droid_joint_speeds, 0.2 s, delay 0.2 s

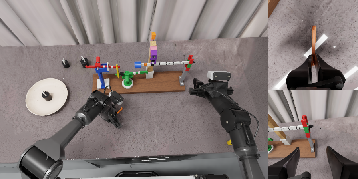R joints 2 63 -54 16 25 -10, 357 -267 208, 87 10 -49, 5 -99 -12, 56. L joints -32 96 -72 -1 65 15, 276 111 29, 6 -4 -100, -74 -67 -1, 5. Camera 2 9 852, 45 -1 -89, -3 -100 0

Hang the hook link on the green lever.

[0.00, 0.00, 0.00, 0.00, 0.00, 0.00, 0.44, 0.01, 0.02, -0.01, -0.01, 0.01, 0.01, 1.00]
